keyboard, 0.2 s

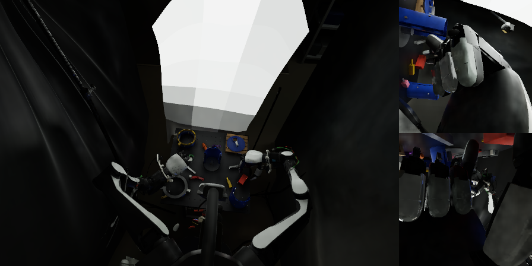R 291 1135 498, -50 52 -69, 81 0 -59, 51, tips 38 109 69, 41 34 77, 22 74 4, 36 74 -10, 49 73 -28. L -44 1072 533, 55 75 36, 58 -66 48, 40, tips 24 -103 85, 23 -37 87, 23 -73 23, 40 -70 12, 57 -68 2. Camera 1168, 2 83 56, 100 -3 0

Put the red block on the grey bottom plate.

R> a3 f8 s5 x4 L> d1 z30 thumb -1 -8 1 index -1 7 1
